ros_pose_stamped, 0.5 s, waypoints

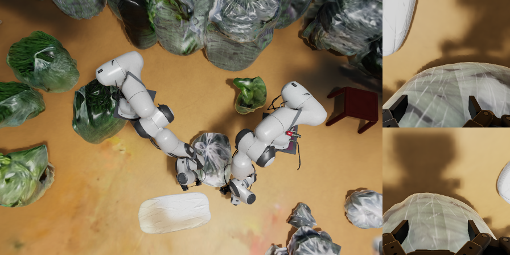R -380 -253 137, 27 37 -89, -73 69 7, 88. L -369 -34 166, 22 -24 -95, 74 67 0, 88. Camera -595 -11 1901, 32 5 -95, 20 -98 2
right_pose: {position: {x: -0.3801, y: -0.2528, z: 0.1366}, orientation: {x: -0.377, y: 0.896, z: 0.123, w: 0.201}}
right_gripper: {position: 0.0884}
left_pose: {position: {x: -0.3690, y: -0.0345, z: 0.1659}, orientation: {x: 0.402, y: 0.901, z: -0.066, w: 0.152}}
left_gripper: {position: 0.0881}

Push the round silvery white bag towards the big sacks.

right_pose: {position: {x: -0.3612, y: -0.2414, z: 0.1378}, orientation: {x: -0.371, y: 0.894, z: 0.124, w: 0.219}}
left_pose: {position: {x: -0.3520, y: -0.0419, z: 0.1670}, orientation: {x: 0.402, y: 0.899, z: -0.060, w: 0.165}}
left_gripper: {position: 0.0882}
